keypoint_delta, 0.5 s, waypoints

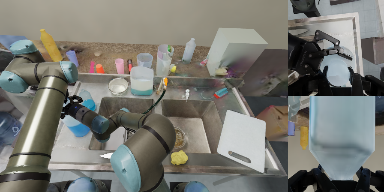R -440 626 464, -86 10 51, -51 0 -86, 70. L -426 601 456, 0 100 1, -99 0 15, 47. Camera 951, 2 77 63, 100 -3 0

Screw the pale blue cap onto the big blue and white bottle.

R500499500481502468519502532 L500460500461500505539500494
